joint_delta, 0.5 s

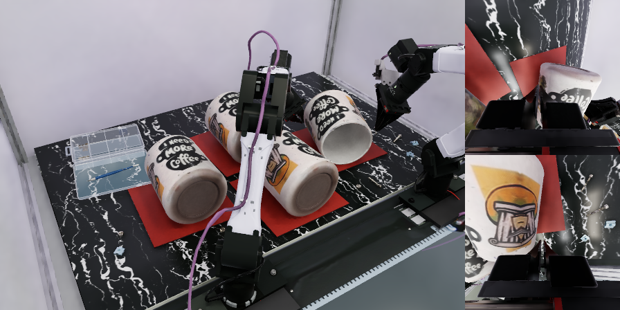R joints -11 59 42 -46 -12 13, 212 -303 109, 46 12 -88, -28 -92 -27, 0. L joints -44 136 116 -29 15 -43, 384 -152 91, 28 -63 -73, -20 -78 59, 0. Camera -424 576 752, 69 -41 -60, -52 -85 0

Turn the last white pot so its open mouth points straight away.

R500502500500500500500 L499496504491503503500
